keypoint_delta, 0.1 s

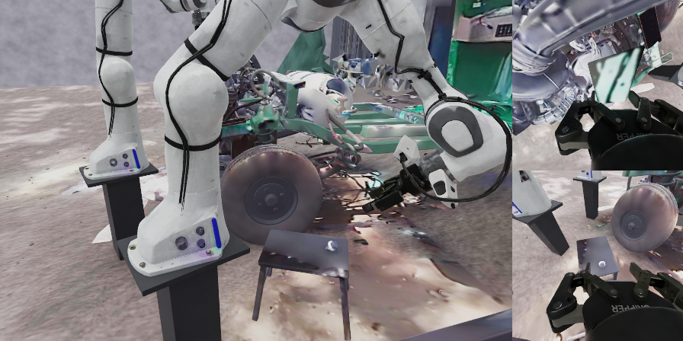R 297 383 766, -68 63 37, 47 0 88, 88. L -246 50 1665, 8 100 -2, -41 2 -91, 77. Camera 761, 0 35 93, 100 0 0

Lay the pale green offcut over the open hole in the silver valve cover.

R500500500498500496502500504 L500506511517500539483500467
